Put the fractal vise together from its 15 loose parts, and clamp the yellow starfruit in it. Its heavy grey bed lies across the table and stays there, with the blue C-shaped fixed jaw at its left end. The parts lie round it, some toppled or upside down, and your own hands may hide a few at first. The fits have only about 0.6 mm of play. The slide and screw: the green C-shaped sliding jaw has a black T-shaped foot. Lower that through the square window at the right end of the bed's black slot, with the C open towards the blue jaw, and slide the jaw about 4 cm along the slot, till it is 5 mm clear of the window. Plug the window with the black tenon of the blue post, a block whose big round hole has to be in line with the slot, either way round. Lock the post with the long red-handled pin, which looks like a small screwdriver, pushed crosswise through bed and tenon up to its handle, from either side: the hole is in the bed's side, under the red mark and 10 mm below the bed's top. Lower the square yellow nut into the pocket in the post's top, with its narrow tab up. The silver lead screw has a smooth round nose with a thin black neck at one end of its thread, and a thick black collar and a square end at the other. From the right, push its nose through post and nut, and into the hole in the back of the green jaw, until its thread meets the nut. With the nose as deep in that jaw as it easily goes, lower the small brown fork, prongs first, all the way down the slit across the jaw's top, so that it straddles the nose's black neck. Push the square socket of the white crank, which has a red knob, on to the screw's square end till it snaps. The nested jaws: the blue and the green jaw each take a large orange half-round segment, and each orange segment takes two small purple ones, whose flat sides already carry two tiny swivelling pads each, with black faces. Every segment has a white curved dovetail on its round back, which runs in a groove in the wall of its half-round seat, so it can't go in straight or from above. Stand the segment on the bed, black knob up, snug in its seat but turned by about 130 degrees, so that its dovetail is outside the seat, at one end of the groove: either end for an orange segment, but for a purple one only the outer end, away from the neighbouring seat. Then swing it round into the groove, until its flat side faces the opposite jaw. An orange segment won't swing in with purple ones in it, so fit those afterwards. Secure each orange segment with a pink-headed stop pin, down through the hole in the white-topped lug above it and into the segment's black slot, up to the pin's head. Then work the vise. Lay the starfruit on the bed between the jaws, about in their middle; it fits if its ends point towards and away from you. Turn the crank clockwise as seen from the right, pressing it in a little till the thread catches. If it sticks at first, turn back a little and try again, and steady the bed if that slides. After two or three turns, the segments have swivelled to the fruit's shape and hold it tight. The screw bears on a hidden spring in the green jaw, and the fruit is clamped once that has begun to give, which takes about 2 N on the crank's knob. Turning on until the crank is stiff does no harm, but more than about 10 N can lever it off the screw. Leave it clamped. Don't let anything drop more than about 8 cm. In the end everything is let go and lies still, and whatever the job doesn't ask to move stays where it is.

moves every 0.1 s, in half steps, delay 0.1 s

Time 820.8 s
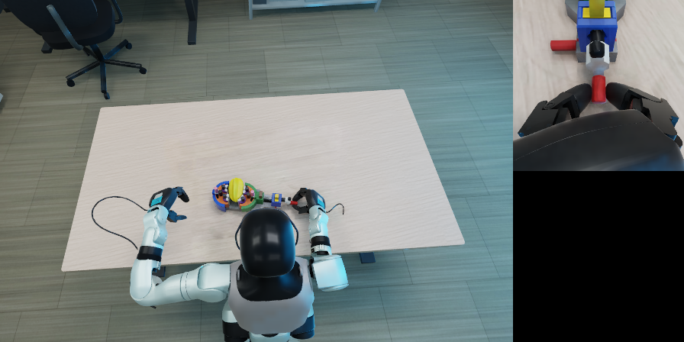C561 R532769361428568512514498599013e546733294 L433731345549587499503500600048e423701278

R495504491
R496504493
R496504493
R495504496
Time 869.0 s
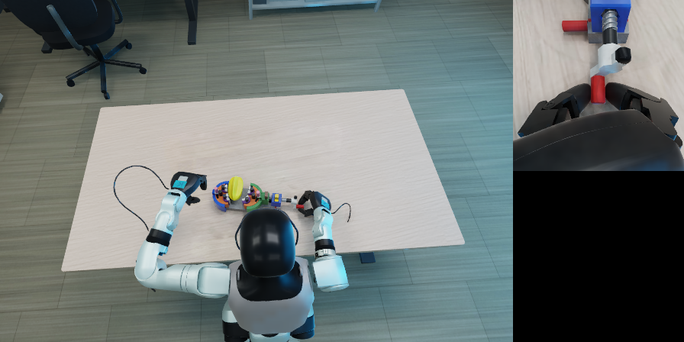C561 R537768357436577508512500599013e549733291 L447726357524597505544485588030e424701290

L535508530513534525500
L535508530513534525500
L535510530513534525500
L536508532516534526500
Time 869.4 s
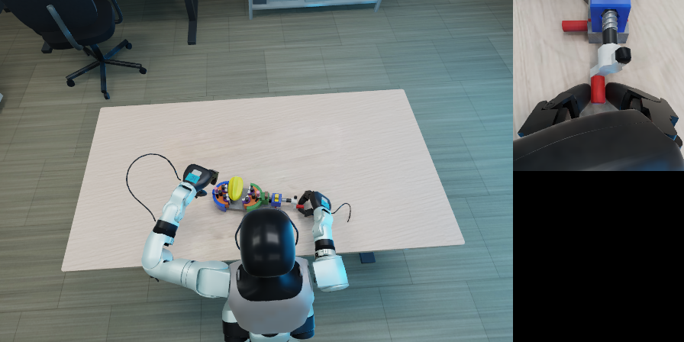C561 R537768357436577508512500599013e549733291 L454726363511599510563485576030e427703298

L538510531515534524500
L538512531515534524500
L538518531515534524500
L539520532517536524500
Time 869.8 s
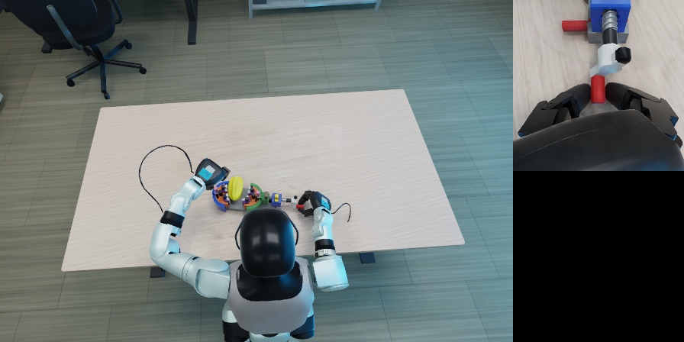C561 R537768357436577508512500599013e549733291 L461727368501598519579488560030e430704305

L539526532517536524500
L539530532515536524500
L536542532515534524500
L536552532515532524500
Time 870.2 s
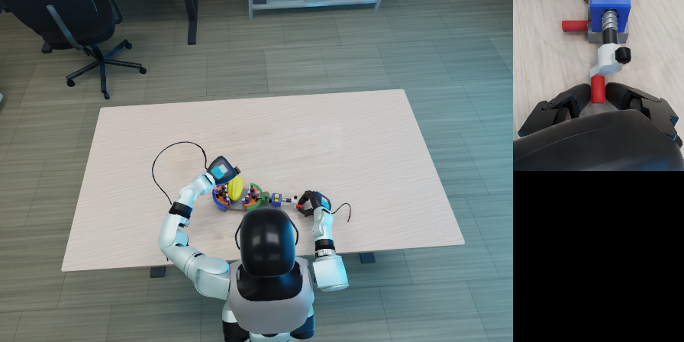C561 R537768357436577508512500599013e549733291 L468732374493595530591494541030e435705311

L523540521511522517500
L518536515507516512500
L515532512505512509500
L520534513507514507500
